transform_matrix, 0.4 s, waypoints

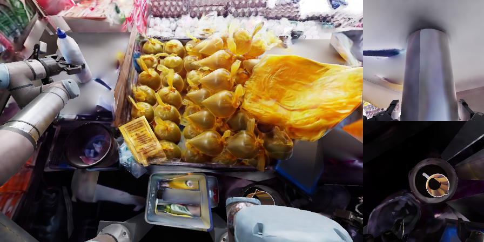R 143 -614 125, 3 -1 -100, 50 87 1, 79. L 785 508 206, 75 -33 -57, 46 89 8, 87. Camera 227 -56 821, 38 5 -92, 4 -100 -4
right matrix: -0.866 0.499 0.034 0.143 0.499 0.867 -0.005 -0.614 -0.032 0.012 -0.999 0.125; gripper: 0.079
left matrix: -0.477 0.458 0.750 0.785 0.323 0.885 -0.334 0.508 -0.817 0.083 -0.570 0.206; gripper: 0.087

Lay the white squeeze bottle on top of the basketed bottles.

right matrix: -0.866 0.499 0.034 0.143 0.499 0.867 -0.005 -0.614 -0.032 0.013 -0.999 0.125
left matrix: -0.477 0.458 0.750 0.788 0.324 0.885 -0.334 0.506 -0.817 0.083 -0.570 0.205; gripper: 0.047
